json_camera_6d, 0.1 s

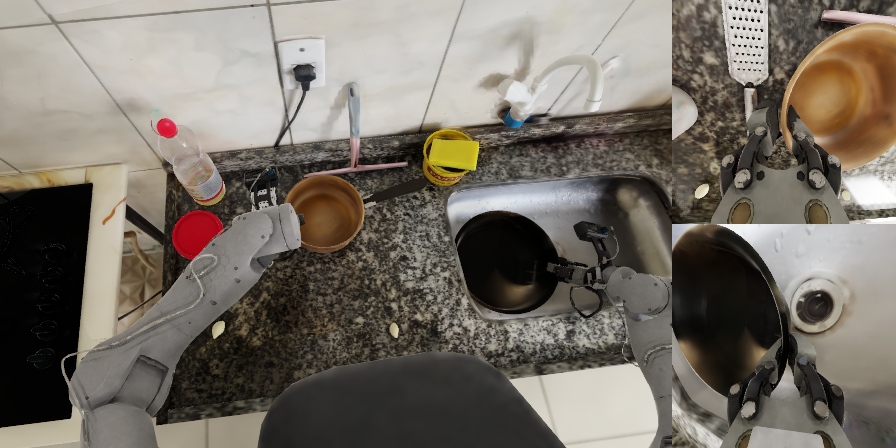R 530 106 998, -32 -14 94, 93 14 34, 6. L -110 -6 914, 1 -8 100, 97 -24 -2, 5. Camera 908, 0 -37 -93
{"right": {"position": [0.530, 0.106, 0.998], "rotation": [0.177, -0.981, -0.082, 0.929, 0.139, 0.342], "gripper": 0.006}, "left": {"position": [-0.110, -0.006, 0.914], "rotation": [-0.242, -0.968, -0.073, 0.970, -0.241, -0.025], "gripper": 0.005}}

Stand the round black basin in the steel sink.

{"right": {"position": [0.529, 0.106, 0.999], "rotation": [0.176, -0.981, -0.083, 0.930, 0.138, 0.341], "gripper": 0.017}, "left": {"position": [-0.110, -0.006, 0.914], "rotation": [-0.242, -0.967, -0.073, 0.970, -0.241, -0.024], "gripper": 0.017}}
